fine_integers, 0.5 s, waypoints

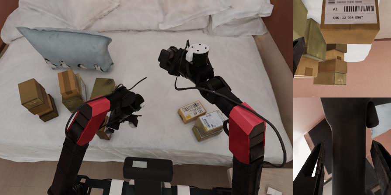R 507 -48 430, 81 51 -27, -50 37 -79, 44. L 303 206 183, 5 52 -85, -99 10 1, 100. Camera 3 -6 919, 52 6 -85, 8 -100 -2
50684,-4785,43049,-12812,13458,-2726,4417,30324,20631,18292,-18014,20058,5158,9983

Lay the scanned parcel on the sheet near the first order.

50671,-4766,43070,-12829,13444,-2717,0,31150,26085,11139,-17959,20002,5208,10100
